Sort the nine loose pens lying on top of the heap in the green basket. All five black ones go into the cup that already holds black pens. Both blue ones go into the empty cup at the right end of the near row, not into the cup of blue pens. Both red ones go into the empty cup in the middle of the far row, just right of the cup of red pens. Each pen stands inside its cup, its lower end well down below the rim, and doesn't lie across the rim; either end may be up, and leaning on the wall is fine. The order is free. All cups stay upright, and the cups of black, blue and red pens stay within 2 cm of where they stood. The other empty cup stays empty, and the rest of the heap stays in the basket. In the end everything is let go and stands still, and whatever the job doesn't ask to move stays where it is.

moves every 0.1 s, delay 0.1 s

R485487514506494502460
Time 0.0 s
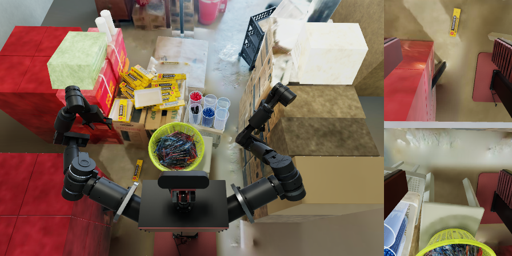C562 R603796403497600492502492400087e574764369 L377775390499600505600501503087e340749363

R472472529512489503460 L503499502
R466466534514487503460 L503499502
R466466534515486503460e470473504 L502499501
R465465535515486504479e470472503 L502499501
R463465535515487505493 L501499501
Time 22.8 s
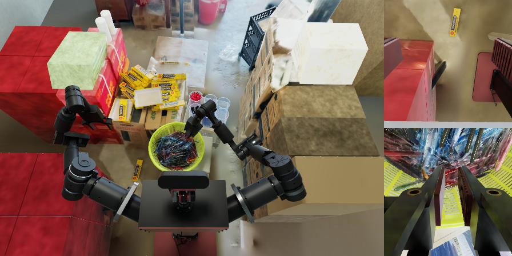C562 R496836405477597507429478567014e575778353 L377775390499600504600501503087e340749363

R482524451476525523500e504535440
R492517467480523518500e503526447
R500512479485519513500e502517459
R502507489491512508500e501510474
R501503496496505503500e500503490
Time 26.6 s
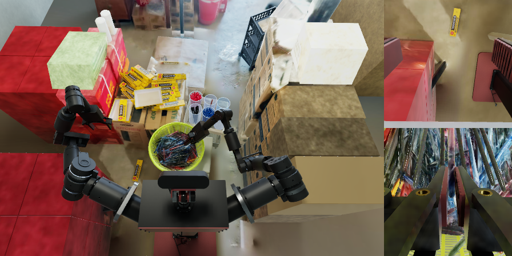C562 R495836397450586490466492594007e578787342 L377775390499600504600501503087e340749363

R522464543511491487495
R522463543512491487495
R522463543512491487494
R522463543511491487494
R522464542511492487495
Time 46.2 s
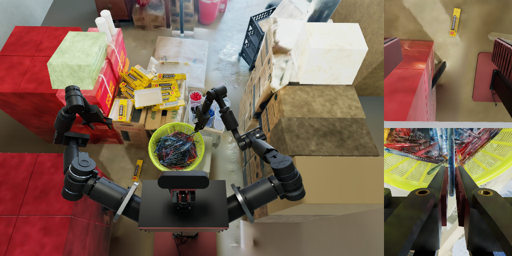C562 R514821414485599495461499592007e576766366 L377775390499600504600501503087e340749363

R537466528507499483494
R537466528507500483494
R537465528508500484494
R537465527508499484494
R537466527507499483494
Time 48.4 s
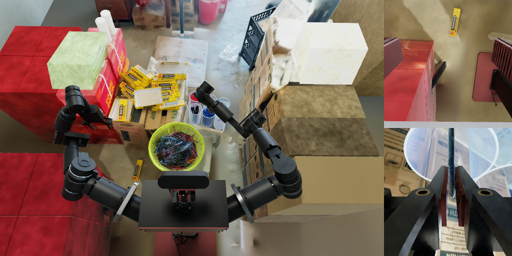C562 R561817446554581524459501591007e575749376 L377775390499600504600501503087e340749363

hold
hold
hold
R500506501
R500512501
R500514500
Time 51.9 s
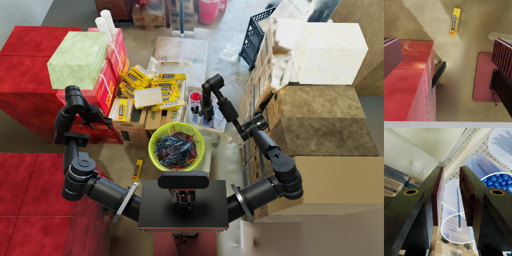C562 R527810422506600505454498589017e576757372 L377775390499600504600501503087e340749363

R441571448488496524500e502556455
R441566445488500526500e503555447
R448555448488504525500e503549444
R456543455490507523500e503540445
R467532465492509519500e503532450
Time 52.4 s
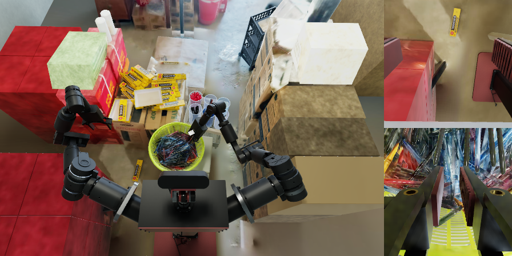C562 R498841397463592487454494589017e577782350 L377775390499600504600501503087e340749363

R478522476494508514500e502522461
R488513487496505508500e501512476
R496506495498502503500e500505490
hold
hold
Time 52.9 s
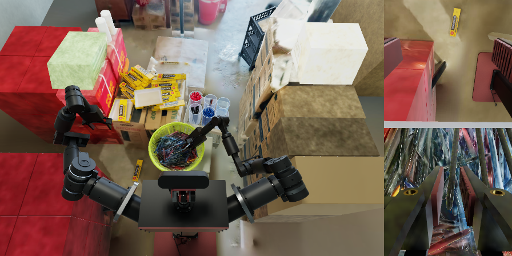C562 R490849389446583485463493593017e578790335 L377775390499600504600501503087e340749363

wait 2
R504505501498503500500e500501499
R513515504494506498500e500500500
R515517504493507497500e500499502
R508509502496504498500e500500501
R502502501
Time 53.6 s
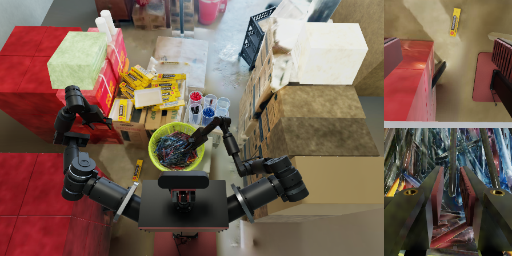C562 R493853390447583483470500595017e578790335 L377775390499600504600501503087e340749363

hold
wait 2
R501501500500500500491
R501501500500500500491
R500500500500500500495
hold
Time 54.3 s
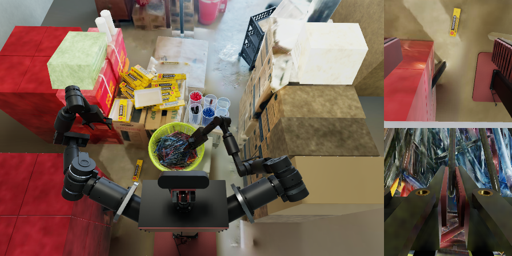C562 R493853391447583483470500596007e577790335 L377775390499600504600501503087e340749363

hold
hold
R485485495500499505494
R469471490500498510494
R484467506505495502494
R504467524511493491494e507484536
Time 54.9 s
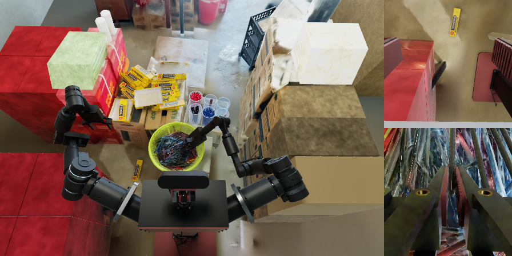C562 R487847389442580483468498595007e576789336 L377775390499600504600501503087e340749363

R512466535514492487494e508477546
R515468536514491487494
R514467536513491487494
R513467535513491487494
R513466535513492487494
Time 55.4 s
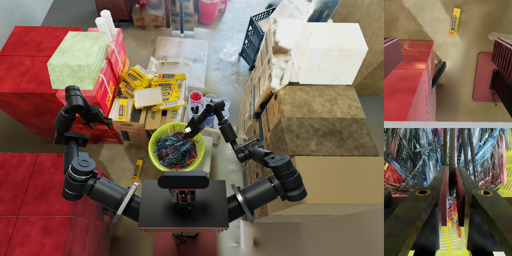C562 R493831405463593495453486587007e575778354 L377775390499600504600501503087e340749363

R514466535513492487494
R513466535513492487494
R513467535512492487495
R513467534512492487495
R513467534513492487495
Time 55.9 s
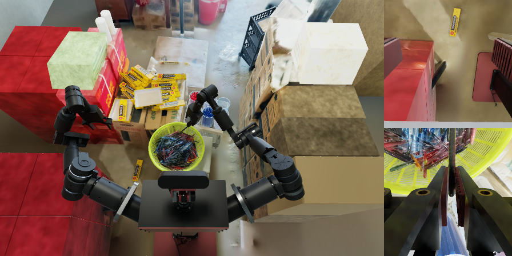C562 R501815422485598512437481575007e570762367 L377775390499600504600501503087e340749363

R514466534513492487495
R514466534513493487495
R513467533512493487495
R513466534513492487494
R513466534513492487495
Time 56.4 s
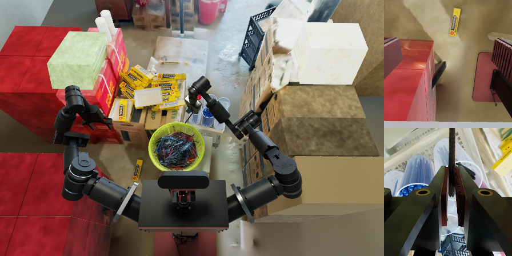C562 R508799439505594533422483560007e567747374 L377775390499600504600501503087e340749363

R513467534513492487495
R513467534512492487495
R514466534512492487495
R508480519508496493495
R502493506503500498495
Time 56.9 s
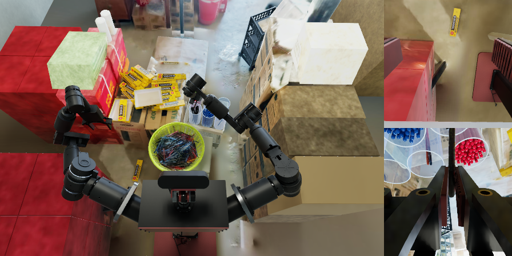C562 R515783456519582554412491546007e566737377 L377775390499600504600501503087e340749363

hold
hold
hold
hold
R498512502e500505498
R494541505e498517493
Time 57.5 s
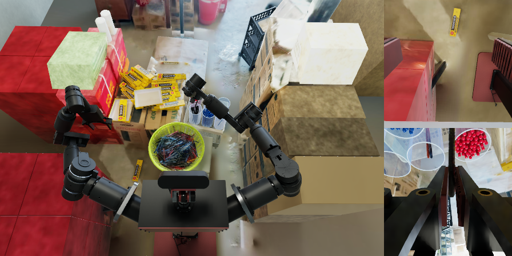C562 R516783457520581555412491546007e566738377 L377775390499600504600501503087e340749363

R492575505e496530487
R492594500e495537482
R494590495e495534481
R496563493e496523486
R499527495e499510494
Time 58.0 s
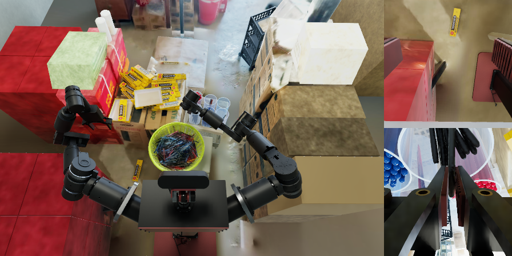C562 R512819459521581555412491546007e564750371 L377775390499600504600501503087e340749363

R500506498
hold
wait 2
R500501500500500500514
R500500500500500500508
R500500500500500500507
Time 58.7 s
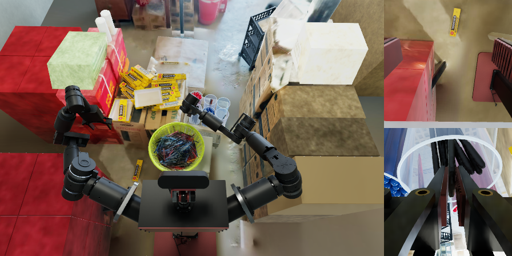C562 R512823458521581555412491546011e564752369 L377775390499600504600501503087e340749363

hold
hold
hold
R500478500
R500455500
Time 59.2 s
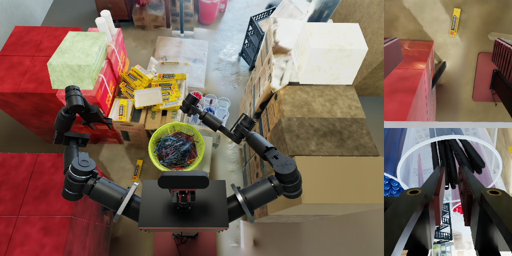C562 R512822457521581555412492546014e564751370 L377775390499600504600501503087e340749363

R497444500494502505500
R499441501489505510500
R499439501487507513500
R499440500487507512500
R499463501492505507500
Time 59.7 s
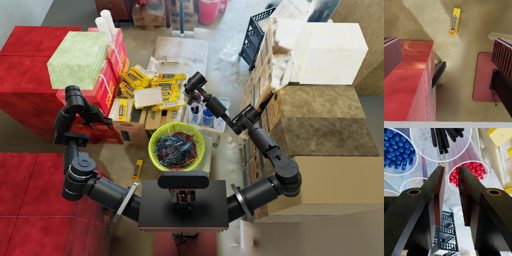C562 R511795457513591540416488553014e563737376 L377775390499600504600501503087e340749363

R499489501498502503500
hold
hold
hold
hold
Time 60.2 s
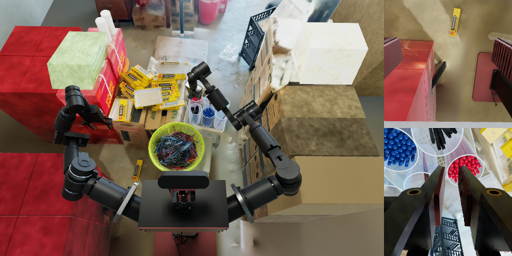C562 R511788457509593536418486556014e562730377 L377775390499600504600501503087e340749363

R498504497499500501500e498501499
R491514490495500503500e496507497
R481528479491500507500e492515493
R473541468487502511500e491525490
R469549461484503514500e491530486
R466555454481504517500e490535483
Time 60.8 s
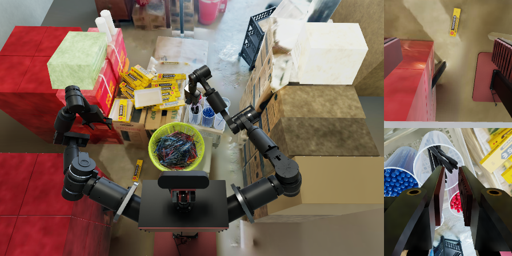C562 R503800448499597522421485560014e559737374 L377775390499600504600501503087e340749363

R467557449479506518500e490537480
R470557446477509517500e489536477
R474555446477511517500e490533476
R478552448477512516500e493533475
R483548451479512514500e495529477
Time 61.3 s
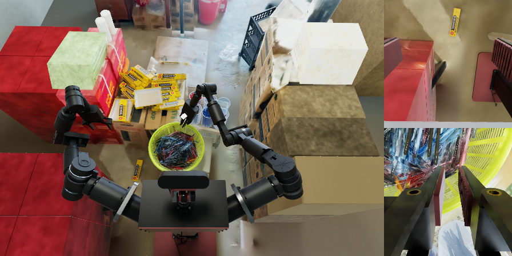C562 R488828422469594488435488575014e554754364 L377775390499600504600501503087e340749363

R487541457481512512500e496525478
R492534463484510510500e497520481
R496525473488508507500e498515486
R497515483492506504500e499509491
R499507493497502501500e499503497
